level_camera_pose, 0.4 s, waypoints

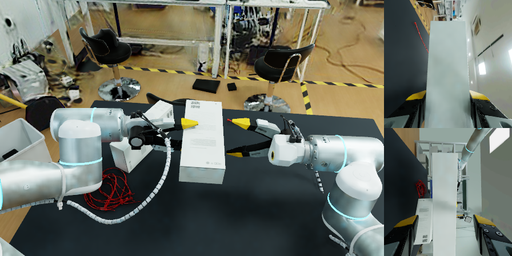R 109 586 602, -100 -4 3, 4 -100 2, 109. L 4 586 613, 100 7 6, 7 -100 3, 76. Camera 792, 0 67 74, 100 0 0
R527647401400496503504400502109 L501646403600507506507400503076

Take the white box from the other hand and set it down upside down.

R527647401400496503504400502110 L498645403592540499540408498040
